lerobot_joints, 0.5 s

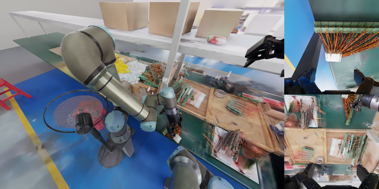R joints 77 -125 90 -85 -84 -11, 324 -189 559, 49 0 -87, 0 100 0, 87. L joints 23 -97 146 -165 -107 32, 208 -70 104, -10 -49 -87, 98 -21 0, 80. Camera -121 0 716, 57 38 -73, 55 -83 0
{"right_j1.pos": 76.8, "right_j2.pos": -125.3, "right_j3.pos": 90.3, "right_j4.pos": -84.8, "right_j5.pos": -84.0, "right_j6.pos": -10.9, "right_grip.pos": 99, "left_j1.pos": 23.2, "left_j2.pos": -96.5, "left_j3.pos": 146.3, "left_j4.pos": -165.5, "left_j5.pos": -107.1, "left_j6.pos": 31.9, "left_grip.pos": 92}

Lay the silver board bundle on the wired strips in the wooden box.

{"right_j1.pos": 76.8, "right_j2.pos": -125.3, "right_j3.pos": 90.3, "right_j4.pos": -84.8, "right_j5.pos": -84.0, "right_j6.pos": -10.9, "right_grip.pos": 100, "left_j1.pos": 20.3, "left_j2.pos": -79.6, "left_j3.pos": 147.6, "left_j4.pos": -184.4, "left_j5.pos": -105.8, "left_j6.pos": 29.1, "left_grip.pos": 92}
